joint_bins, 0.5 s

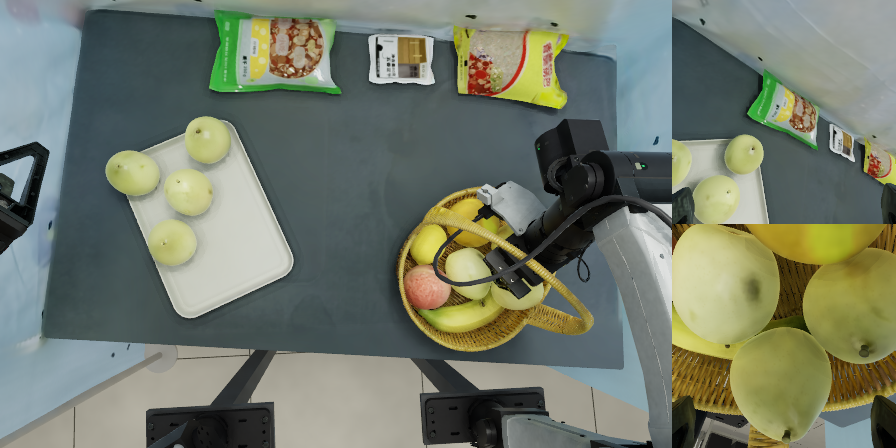R joints -4 102 84 -88 5 -36, 256 -259 130, -30 -6 -95, 52 -85 -11, 87. L joints 30 81 87 -50 39 -14, 368 316 332, 80 -27 -53, 13 -79 60, 92. Camera 268 24 711, 10 -3 -99, -5 -100 2

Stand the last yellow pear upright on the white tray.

128 128 128 128 129 128 227 128 128 128 128 128 128 242
